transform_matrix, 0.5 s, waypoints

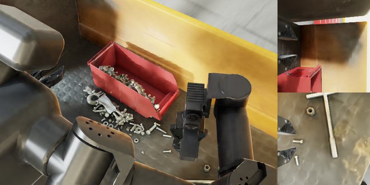R 340 -269 48, 0 -1 -100, -48 88 -1, 26. L 300 236 101, 99 3 -14, 3 -100 0, 33. Camera -128 -453 1012, 46 36 -81, 62 -79 0
right matrix: -0.879 -0.476 0.002 0.340 -0.476 0.879 -0.006 -0.269 0.002 -0.007 -1.000 0.048; gripper: 0.026
left matrix: 0.138 0.029 0.990 0.300 0.001 -1.000 0.029 0.236 0.990 -0.003 -0.138 0.101; gripper: 0.033

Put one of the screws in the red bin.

right matrix: -0.899 -0.438 -0.005 0.335 -0.438 0.899 0.003 -0.269 0.003 0.004 -1.000 0.012; gripper: 0.022
left matrix: 0.138 0.028 0.990 0.299 0.000 -1.000 0.029 0.236 0.990 -0.004 -0.138 0.101; gripper: 0.034
